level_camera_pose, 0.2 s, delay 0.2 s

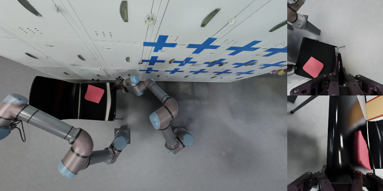R -189 1316 188, -73 66 -20, -67 -74 0, 58. L -667 925 -48, 19 98 0, -96 19 -22, 13. Camera 1327, 9 99 9, 100 -9 0
R453829297427566480433426500058 L333731238519598500404519478013

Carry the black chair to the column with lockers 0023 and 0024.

R451828297426565480434425500047 L333731238519598500404519478000
